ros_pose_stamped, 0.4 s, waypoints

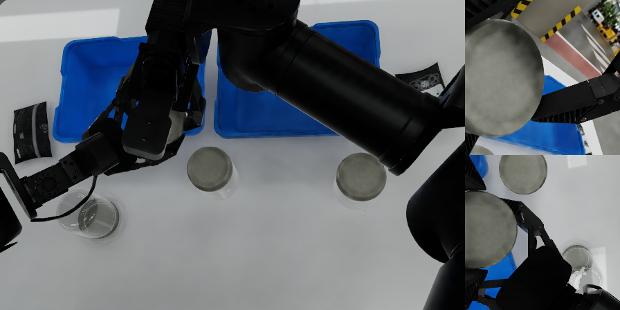R 404 38 228, -5 35 -94, 17 93 34, 82. L 442 31 181, 65 -64 -42, -75 -44 -50, 84. Camera 148 -190 841, 30 17 -94, 3 -99 -16
right_pose: {position: {x: 0.4042, y: 0.0382, z: 0.2277}, orientation: {x: -0.078, y: -0.981, z: -0.176, w: 0.037}}
right_gripper: {position: 0.0825}
left_pose: {position: {x: 0.4424, y: 0.0310, z: 0.1814}, orientation: {x: 0.656, y: -0.528, z: 0.536, w: 0.053}}
left_gripper: {position: 0.0840}

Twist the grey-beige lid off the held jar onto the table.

right_pose: {position: {x: 0.3975, y: 0.0329, z: 0.2408}, orientation: {x: -0.049, y: -0.986, z: -0.157, w: 0.033}}
right_gripper: {position: 0.0415}
left_pose: {position: {x: 0.4458, y: 0.0333, z: 0.1828}, orientation: {x: 0.650, y: -0.541, z: 0.531, w: 0.055}}
left_gripper: {position: 0.0430}
